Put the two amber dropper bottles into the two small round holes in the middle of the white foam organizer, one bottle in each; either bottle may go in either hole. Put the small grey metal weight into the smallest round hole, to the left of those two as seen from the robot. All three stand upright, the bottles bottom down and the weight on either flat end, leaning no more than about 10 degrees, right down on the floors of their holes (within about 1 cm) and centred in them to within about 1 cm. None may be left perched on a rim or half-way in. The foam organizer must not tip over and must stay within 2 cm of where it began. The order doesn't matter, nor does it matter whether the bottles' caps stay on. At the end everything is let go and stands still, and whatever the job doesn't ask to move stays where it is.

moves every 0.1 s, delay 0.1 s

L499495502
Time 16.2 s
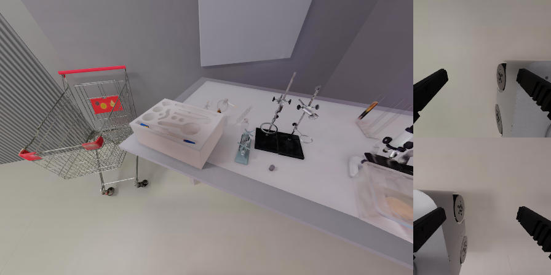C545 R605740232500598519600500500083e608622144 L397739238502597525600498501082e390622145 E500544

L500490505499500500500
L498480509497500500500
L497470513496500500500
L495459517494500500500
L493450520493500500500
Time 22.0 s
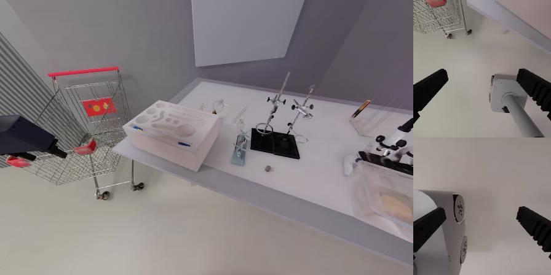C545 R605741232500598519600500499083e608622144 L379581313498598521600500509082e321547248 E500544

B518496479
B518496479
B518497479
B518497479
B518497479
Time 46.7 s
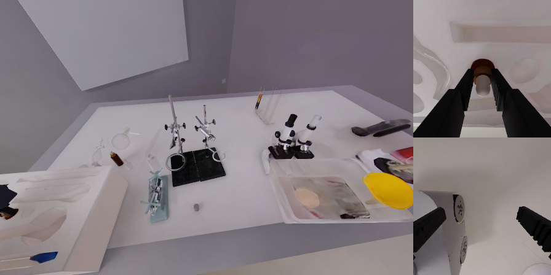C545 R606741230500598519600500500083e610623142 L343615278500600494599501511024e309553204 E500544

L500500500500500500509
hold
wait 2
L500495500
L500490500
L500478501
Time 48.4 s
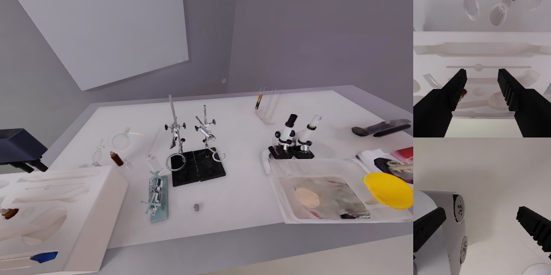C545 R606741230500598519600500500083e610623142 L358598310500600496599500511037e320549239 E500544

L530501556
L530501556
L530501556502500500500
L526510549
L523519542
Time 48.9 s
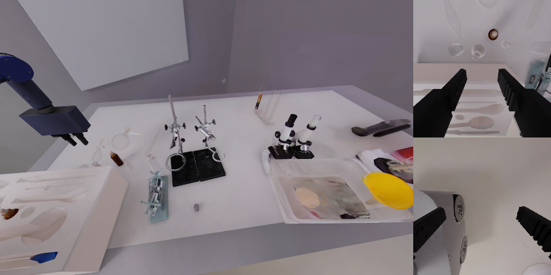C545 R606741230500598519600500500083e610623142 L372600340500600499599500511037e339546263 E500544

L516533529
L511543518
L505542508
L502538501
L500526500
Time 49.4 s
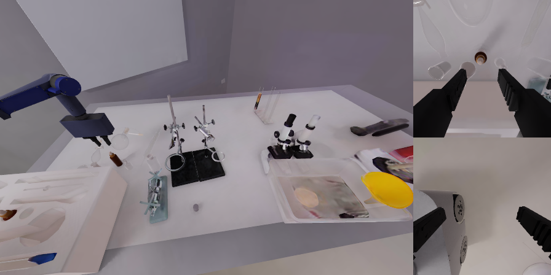C545 R606741230500598519600500500083e610623142 L378618352500600499599500511037e350551271 E500544

L500516500
L500507500
hold
hold
hold
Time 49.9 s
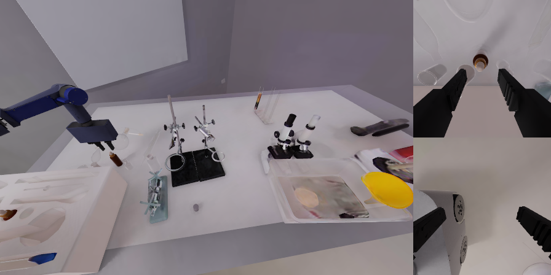C545 R606741230500598519600500500083e610623142 L378624352500600499599500511037e350555271 E500544

L499505499
L497511499
L497520499
L498527498
L499522498
L499515499
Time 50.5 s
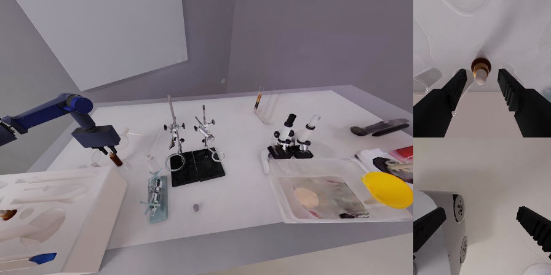C545 R606741230500598519600500500083e610623142 L378633352500600499599500510037e350558270 E500544

L499508500
L500502500
hold
hold
L500500500501501500471
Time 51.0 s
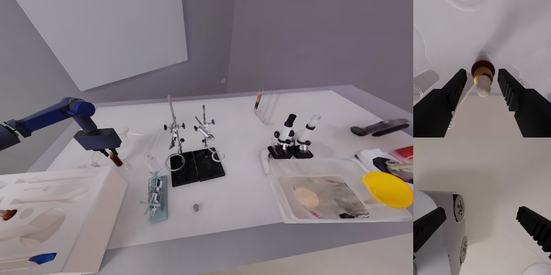C545 R606741230500598519600500500083e610623142 L377636352500600499599500511037e350560270 E500544

L500500500501500500471
L499500499500500500484
L499500500500500500489
L500500500500500500489
L500500500500500500489
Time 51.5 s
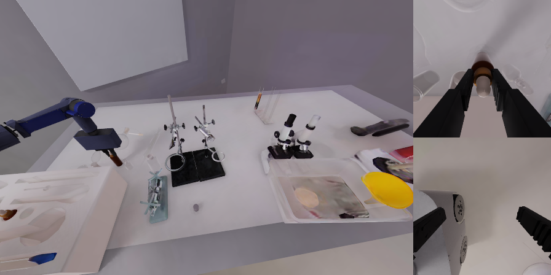C545 R606741230500598519600500500083e610623142 L377636352500600500599500510020e350559270 E500544

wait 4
L500495500
L500491500
L500483500
L500475500
L499464500
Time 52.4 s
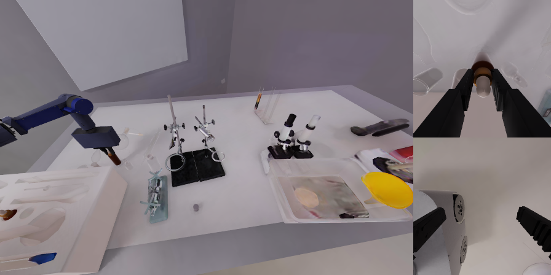C545 R606741230500598519600500500083e610623142 L377631351500600499600501510020e350557270 E500544

L499457500
L500454501
L500453501
L500453501
L500453501
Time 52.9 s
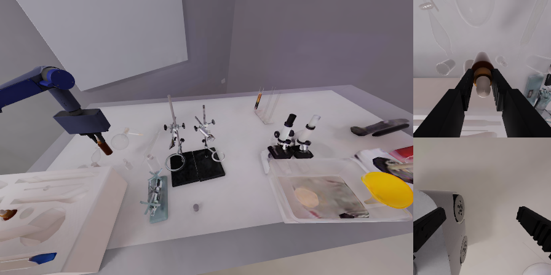C545 R606741230500598519600500500083e610623142 L377608351500600499599501510020e349547271 E500544

L500455499
L500456498
L496466490
L494475481
L489486469
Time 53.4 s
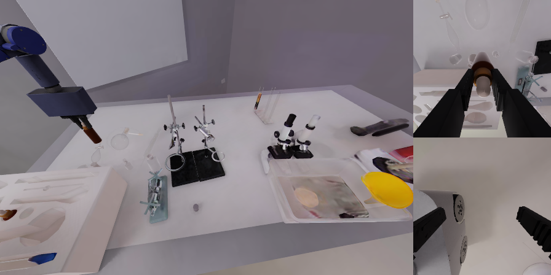C545 R606741230500598519600500500083e610623142 L377587348500600499599500510020e348538270 E500544

L486494460
L483498451
L481500445
L479500442
L480500441
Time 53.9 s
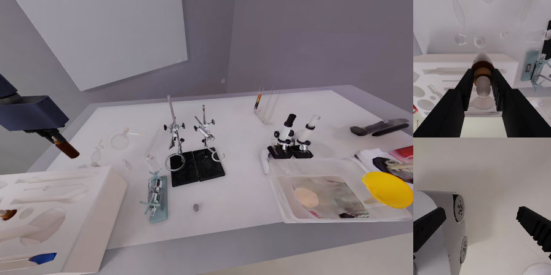C545 R606741230500598519600500500083e610623142 L369584323500600500599500510020e330541253 E500544

L480500442
L480500442
L482500446
L483500451
L486502460
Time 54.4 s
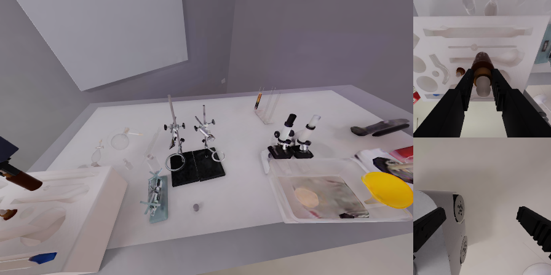C545 R606741230500598519600500500083e610623142 L360583293500600500600500510020e315547230 E500544

L489504468
L493512480
L496519489
L498516495
L499511499
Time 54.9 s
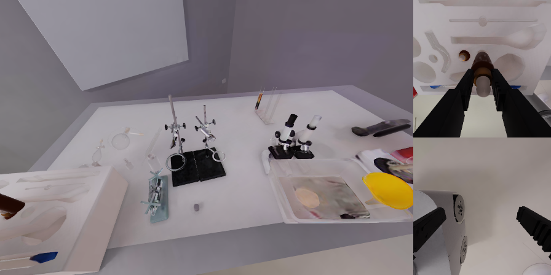C545 R606741230500598519600500500083e610623142 L356589280500600500599500511020e311550216 E500544

L500505500
hold
hold
hold
L500504500500500500505
L500509500
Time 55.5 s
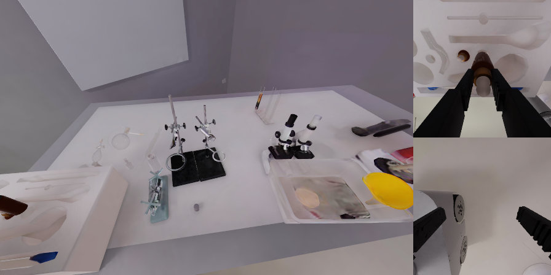C545 R606741230500598519600500500083e610623142 L356591280500600499599500511020e310551215 E500544

L500510500
L500509500
L500509500
L500509500
L500513500
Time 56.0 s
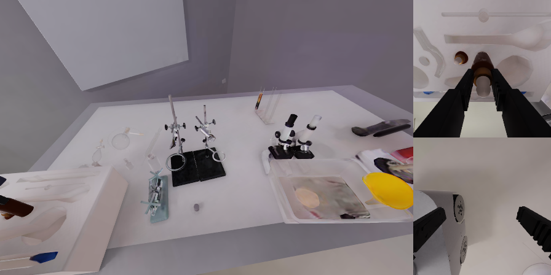C545 R606741230500598519600500500083e610623142 L356596280500600499599500511020e310552213 E500544

L500517499
L500523499
L500528499
L499527499501500500500
L499525499
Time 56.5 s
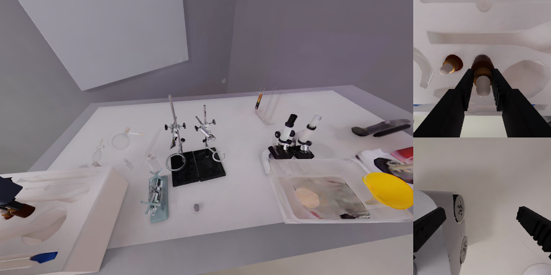C545 R606741230500598519600500500083e610623142 L356607280500600500599500510020e309553210 E500544

L499518499
L500511500
L500505500
hold
hold
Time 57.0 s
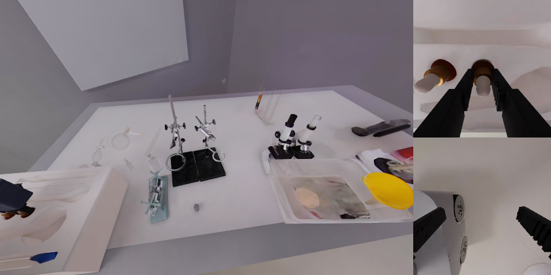C545 R606741230500598519600500500083e610623142 L356614280500600500599500511020e309554207 E500544

hold
L500500500500500499518
L500500500500500499518
L500500500500500500510
hold
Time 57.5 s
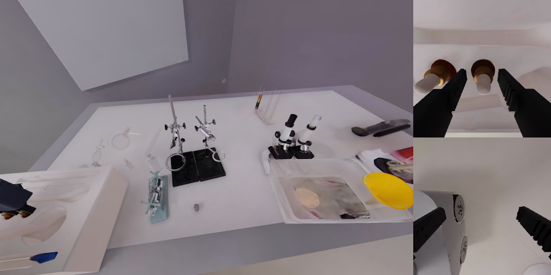C545 R606741230500598519600500500083e610623142 L356614280501600501599499510037e309554207 E500544

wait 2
L500495500
L500489500
L501476501
L501466501
L509467502
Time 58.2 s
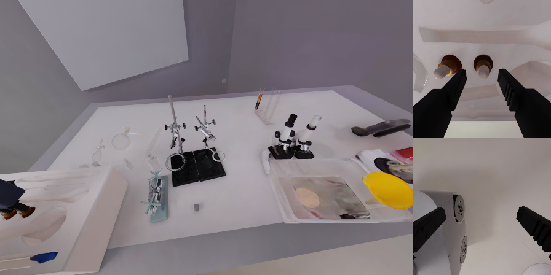C545 R606741230500598519600500500083e610623142 L356607279501600500599499510037e309553209 E500544

L518471503
L533483504
L545494505
L556499506
L563501507
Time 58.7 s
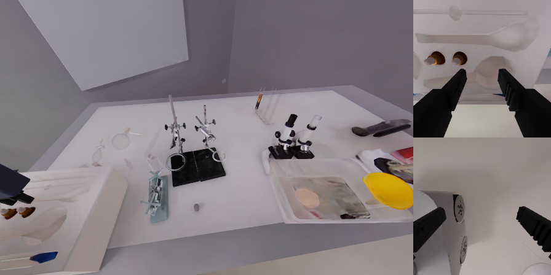C545 R606741230500598519600500500083e610623142 L372597282501600501599499512037e314551224 E500544

L564501507
L564500506
L564500506
L565501506
L565501506
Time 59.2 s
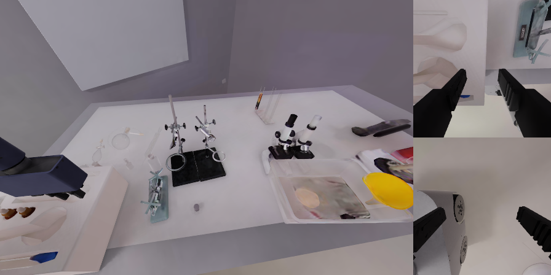C545 R606741230500598519600500500083e610623142 L407598285501600501599499511037e330548252 E500544

L564501506499502501500
L564501506
L565501506
L565501505
L564501505
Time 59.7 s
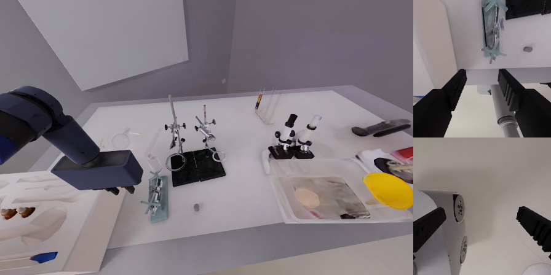C545 R606741230500598519600500500083e610623142 L442599289500600499599500510037e358543275 E500544

L564503505
L564505505
L560516504
L556526504
L544541502
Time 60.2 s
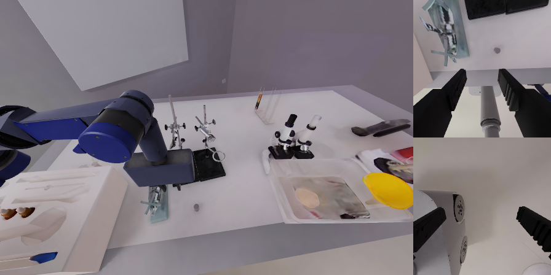C545 R606741230500598519600500500083e610623142 L475604293500600500600500510037e388541286 E500544

L533552501
L519557500
L510559499
L505550499
L503540499
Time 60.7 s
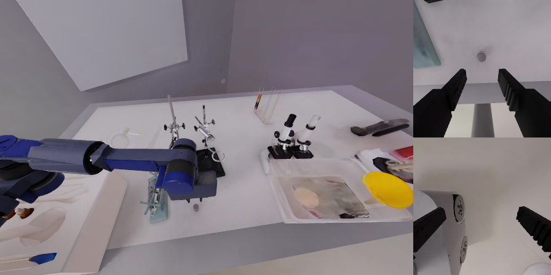C545 R606741230500598519600500500083e610623142 L487632294500600500600500510037e401554286 E500544

L502527499
L501516499
L500507500
hold
hold
